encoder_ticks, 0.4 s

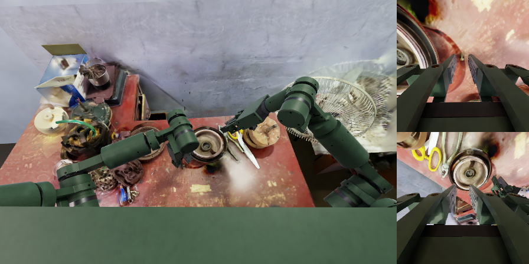R joints 136 -89 43 91 38 -90 4, 528 -113 188, 26 41 -87, -80 59 4, 27. L joints -116 -110 155 -65 -15 94 69, 437 61 29, 0 0 -100, -70 71 0, 25. Torso joints 246. Base. Head 0 58. Camera 115 -3 811, 53 0 -85, 0 -100 0
3597,1037,2536,3083,2482,1020,2096,27,727,791,3808,1311,1874,3117,2831,25,246,0,0,2048,2048,2707

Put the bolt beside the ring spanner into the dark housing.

3597,1037,2536,3083,2482,1020,2096,29,728,789,3809,1330,1876,3099,2836,25,246,0,0,2048,2048,2705
